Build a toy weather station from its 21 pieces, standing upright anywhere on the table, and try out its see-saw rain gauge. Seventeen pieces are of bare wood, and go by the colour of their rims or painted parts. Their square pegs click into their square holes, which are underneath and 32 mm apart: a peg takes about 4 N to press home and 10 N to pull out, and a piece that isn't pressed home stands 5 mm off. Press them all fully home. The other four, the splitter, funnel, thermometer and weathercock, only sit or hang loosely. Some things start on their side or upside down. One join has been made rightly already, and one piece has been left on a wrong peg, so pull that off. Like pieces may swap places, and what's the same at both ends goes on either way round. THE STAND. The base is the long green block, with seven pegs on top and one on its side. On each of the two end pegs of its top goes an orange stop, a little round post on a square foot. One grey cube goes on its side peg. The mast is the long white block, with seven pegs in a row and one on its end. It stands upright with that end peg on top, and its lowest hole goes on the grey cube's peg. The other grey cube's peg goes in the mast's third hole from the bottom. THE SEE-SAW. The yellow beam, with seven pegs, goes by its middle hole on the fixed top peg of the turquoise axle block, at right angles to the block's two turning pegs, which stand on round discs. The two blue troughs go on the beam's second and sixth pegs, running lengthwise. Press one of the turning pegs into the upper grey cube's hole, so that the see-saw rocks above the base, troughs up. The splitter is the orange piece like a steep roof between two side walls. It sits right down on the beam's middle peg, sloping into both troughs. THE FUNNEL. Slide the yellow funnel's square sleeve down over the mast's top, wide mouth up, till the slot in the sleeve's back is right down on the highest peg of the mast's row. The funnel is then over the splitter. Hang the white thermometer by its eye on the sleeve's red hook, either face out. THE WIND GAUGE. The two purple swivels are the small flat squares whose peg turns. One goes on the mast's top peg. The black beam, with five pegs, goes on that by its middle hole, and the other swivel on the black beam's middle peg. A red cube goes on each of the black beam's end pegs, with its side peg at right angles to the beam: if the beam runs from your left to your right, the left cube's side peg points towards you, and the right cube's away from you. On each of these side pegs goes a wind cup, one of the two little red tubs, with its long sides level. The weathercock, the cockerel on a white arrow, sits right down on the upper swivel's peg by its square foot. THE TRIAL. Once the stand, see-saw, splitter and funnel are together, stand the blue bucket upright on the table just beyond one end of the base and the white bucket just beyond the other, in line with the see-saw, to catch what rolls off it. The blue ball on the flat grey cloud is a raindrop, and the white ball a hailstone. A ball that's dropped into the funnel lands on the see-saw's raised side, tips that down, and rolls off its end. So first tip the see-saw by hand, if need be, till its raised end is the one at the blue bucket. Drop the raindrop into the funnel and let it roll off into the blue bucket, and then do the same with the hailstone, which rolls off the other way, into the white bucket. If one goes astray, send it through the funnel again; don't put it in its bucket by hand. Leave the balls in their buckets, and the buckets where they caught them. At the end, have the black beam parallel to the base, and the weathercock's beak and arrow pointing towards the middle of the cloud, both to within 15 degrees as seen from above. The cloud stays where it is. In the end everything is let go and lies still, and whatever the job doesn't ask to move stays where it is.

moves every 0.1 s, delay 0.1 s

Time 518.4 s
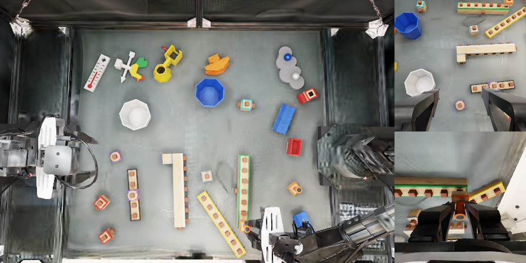C584 R537701200465594501503500600015 L446652251558582498502500600055

R500502501
R500502501
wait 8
R500500501
R501500503
R501502503
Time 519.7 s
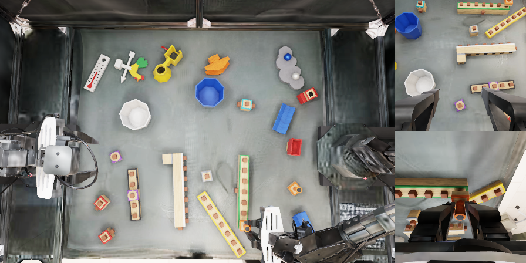C584 R537701200466594502503499600015 L446652251558582498502500600055

R500503502
R500504501
R502505502
R503506503
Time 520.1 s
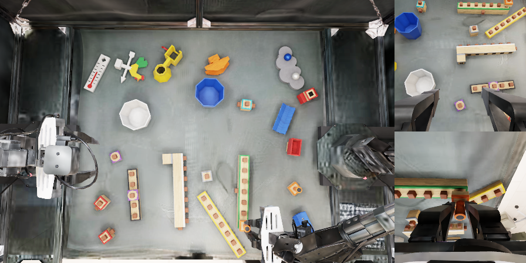C584 R537702200465594501503500600015 L446652251558582498502500600055

R504507503
R502504502
R501503502
R501502502
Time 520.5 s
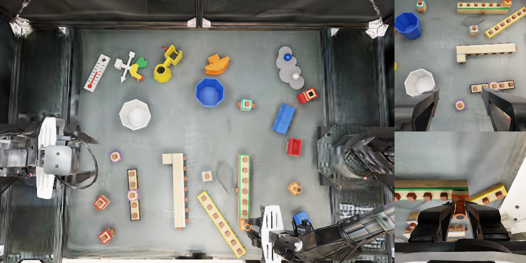C584 R538703201465594501503500600015 L446652251558582498502500600055

R501502501
R501502502
R501502502
hold
R501502501
R501502501
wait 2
R504505501501501498490
R508511501501502496490
R511514503501504495490
R514517504501505493490
R514516503501503494490
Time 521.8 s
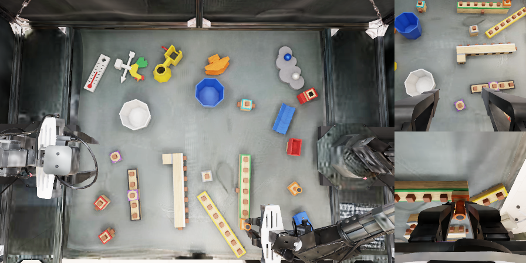C584 R538704201466594501505500600015 L446652251558582498502500600055

R512514504501503495490
R512514504501502495490
R512513503501502495490
R512514504501502495490
R504506502501500498490
R496499500501497502490
R496499500501497502490
R498500500
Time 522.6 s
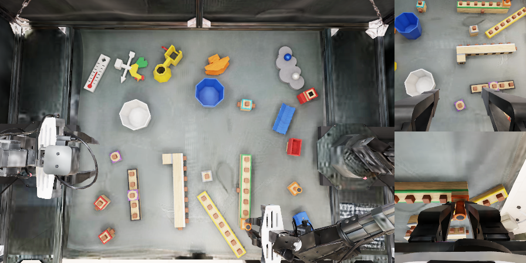C584 R538704201466594501505500600015 L446652251558582498502500600055

R498500499
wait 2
R498500499
hold
R504506501500501498490
R509511502500503496490
R514515503500504493490
R519520505501505491490
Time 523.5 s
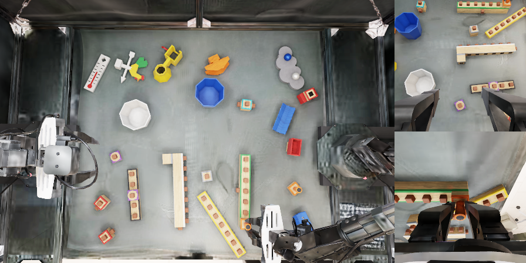C584 R538705201465594501504500600015 L446652251558582498502500600055

R518519505501505492490
R517519505502504492490
R517519505502503492490
R517519505502503492490
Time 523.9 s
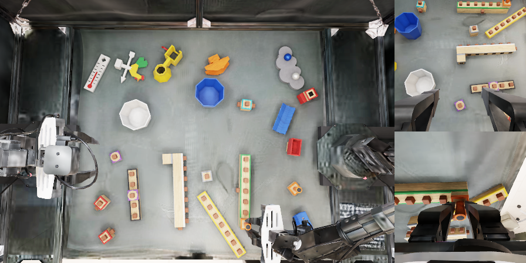C584 R538705201466594501506502600015 L446652251558582498502500600055

R517519505502502492490
R506509503503499498490
R496499500503496503490
R496499499503496503490
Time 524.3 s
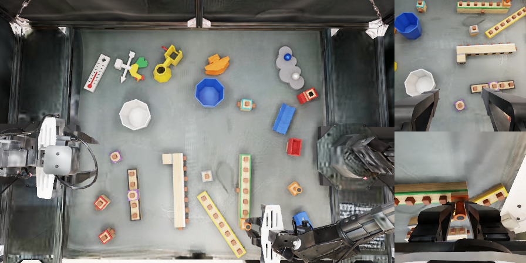C584 R538705201466594501507502600015 L446652251558582498502500600055

R498500500502497501490
hold
hold
hold
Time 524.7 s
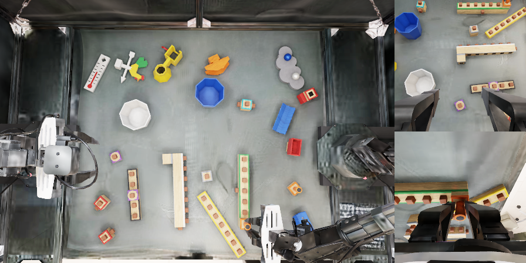C584 R538705201465594502505500600015 L446652251558582498502500600055

R499500499500499500527
R499500499500499500527
R499499500500500500519
hold
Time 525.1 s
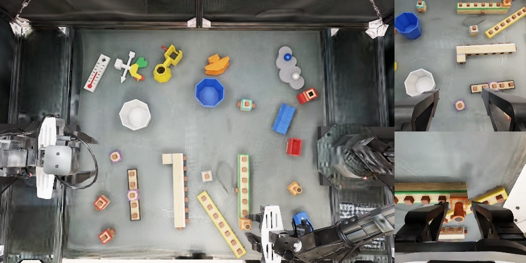C584 R538705200465594502503499600039 L446652251558582498502500600055

R498498500
R498498500
R498497500
R498486496498500502500
R497475494497500504500
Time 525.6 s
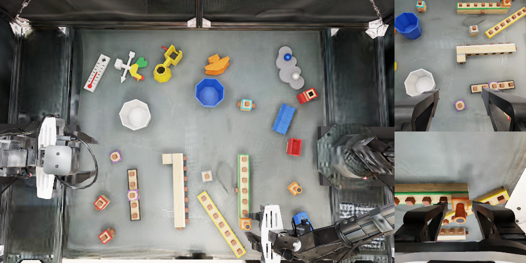C584 R538705201466594502504499600040 L446652251558582498502500600055

R503467494497500503500
R509464495498501502500
R520473501498505499516
R527483507498510496516
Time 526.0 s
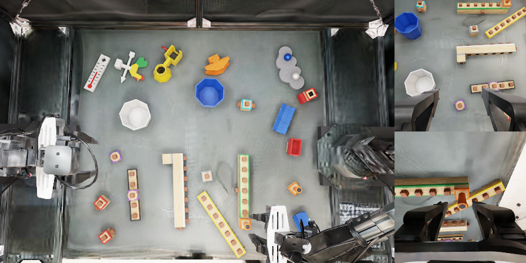C584 R540696202464593502506500600043 L446652251558582498502500600055

R536493514497517494509
R541498518496522493500
R548502521496526493500
R552505524496529492500
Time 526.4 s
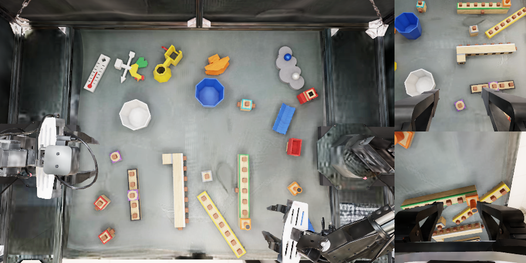C584 R552693207471596505529503596055 L446652251558582498502500600055

R552510524497528493500
R550514524498528493500
R545517521499525494500
R540518519500522495500
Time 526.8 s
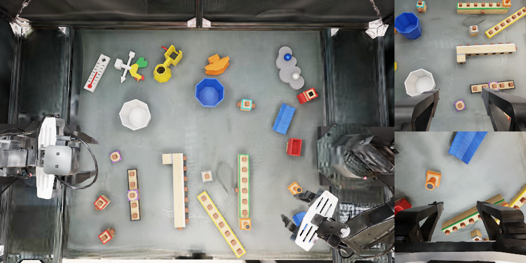C584 R569696216482598510562504578055 L446652251558582498502500600055

R534518516501518496500
R529519514501515497500
R519519509501509498500
R509519504501504498500
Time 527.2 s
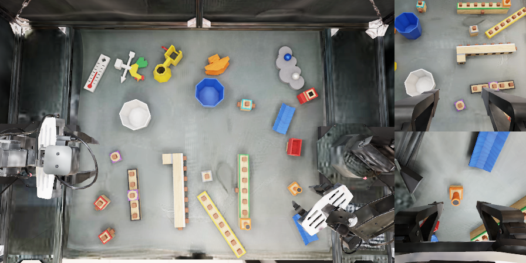C584 R579702222488598513578501562055 L446652251558582498502500600055

R504513502
R503507501
R502504501
R502504501
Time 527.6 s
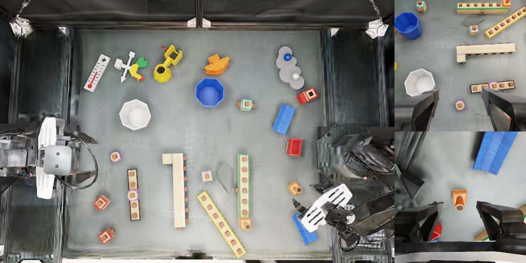C584 R580705222489599513579500561055 L446652251558582498502500600055

R502504501
R503503501
R502502500
hold
hold
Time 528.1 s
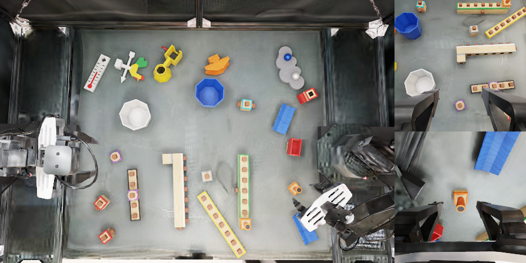C584 R581706223490598514580500560055 L446652251558582498502500600055

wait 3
R499508501
R498516502500499500500
R497523503
R496526505
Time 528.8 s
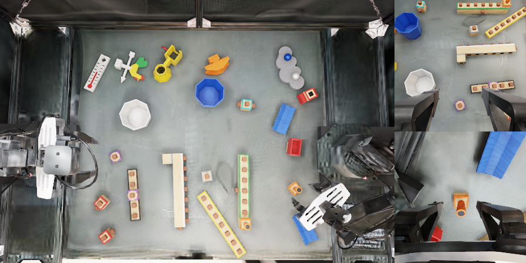C584 R581709223490599514579499562055 L446652251558582498502500600055

R496522505
R497516505
R498508503500500501462
R498503503500500501462
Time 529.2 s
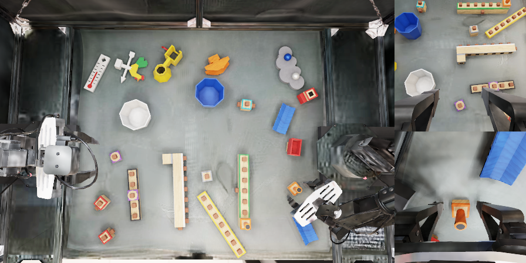C584 R580716224490598514578499562049 L446652251558582498502500600055

R499501502500501500476
R499501502500501500488
R499500502500501500488
R499500502500501500488
hold
R499500502
hold
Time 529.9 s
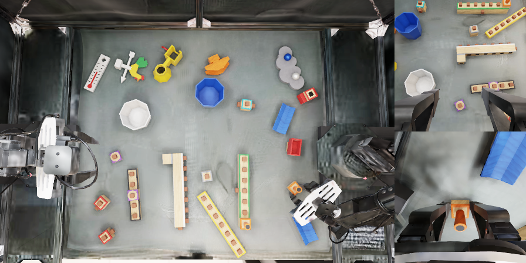C584 R580717224489598514579500562031 L446652251558582498502500600055

hold
hold
R497490496498500501490
R493481493497500503490
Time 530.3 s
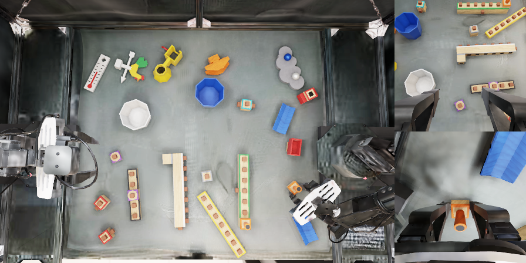C584 R580716224489598514579500561031 L446652251558582498502500600055

R492476495497504503490
R491474495497508502490
R491482499497515501490
R490490501497520500490
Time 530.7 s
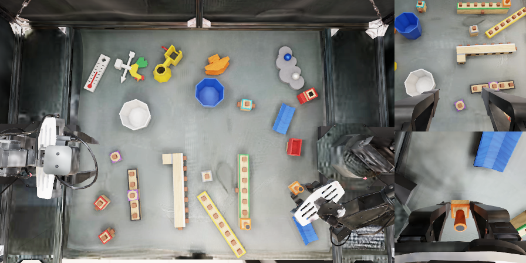C584 R578710225489599513583502556031 L446652251558582498502500600055

R488494503496526501490
R486494504496530502490
R485494504496532502490
R485494504496533502490
